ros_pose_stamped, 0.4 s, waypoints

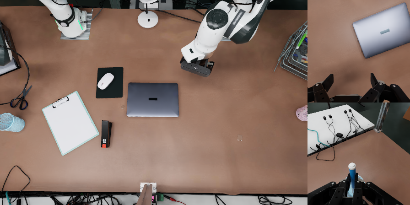R 657 -759 229, 54 -35 -77, -55 -84 0, 14. L 419 225 224, 0 0 -100, -36 -93 0, 88. Camera 858 28 1039, -31 0 -95, -1 100 0
right_pose: {position: {x: 0.6570, y: -0.7588, z: 0.2287}, orientation: {x: 0.901, y: -0.267, z: 0.326, w: 0.099}}
right_gripper: {position: 0.0137}
left_pose: {position: {x: 0.4195, y: 0.2251, z: 0.2245}, orientation: {x: 0.983, y: -0.181, z: 0.000, w: 0.001}}
left_gripper: {position: 0.0883}

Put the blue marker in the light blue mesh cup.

right_pose: {position: {x: 0.6619, y: -0.7595, z: 0.1695}, orientation: {x: 0.901, y: -0.266, z: 0.327, w: 0.100}}
right_gripper: {position: 0.0000}
left_pose: {position: {x: 0.4195, y: 0.2252, z: 0.2245}, orientation: {x: 0.983, y: -0.181, z: -0.001, w: 0.001}}
left_gripper: {position: 0.0887}
